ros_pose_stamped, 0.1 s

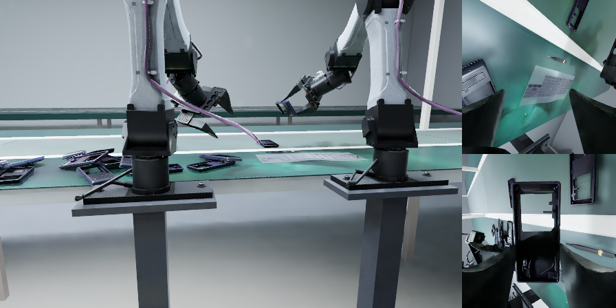R 448 -180 147, 61 63 -48, -6 -57 -82, 54. L 355 61 104, 56 -49 -67, 36 -58 73, 86. Camera -536 176 192, 97 -16 -20, -16 -99 0
right_pose: {position: {x: 0.4477, y: -0.1804, z: 0.1469}, orientation: {x: -0.843, y: 0.174, z: -0.271, w: 0.431}}
right_gripper: {position: 0.0543}
left_pose: {position: {x: 0.3549, y: 0.0607, z: 0.1044}, orientation: {x: 0.865, y: 0.291, z: 0.204, w: 0.354}}
left_gripper: {position: 0.0861}

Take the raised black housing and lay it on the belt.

right_pose: {position: {x: 0.4909, y: -0.2479, z: 0.1032}, orientation: {x: -0.914, y: 0.087, z: -0.317, w: 0.238}}
right_gripper: {position: 0.0137}
left_pose: {position: {x: 0.3512, y: 0.0727, z: 0.1032}, orientation: {x: 0.908, y: 0.267, z: 0.274, w: 0.170}}
left_gripper: {position: 0.0864}
